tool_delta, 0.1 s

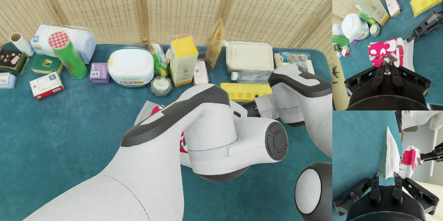R 182 823 258, -90 39 -18, -38 -92 -7, 40. L 86 704 187, -35 89 28, 85 43 -31, 11. Camera 866, 1 94 35, 100 -1 0

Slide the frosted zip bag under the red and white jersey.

R495501506500500500461 L500500500500500500489
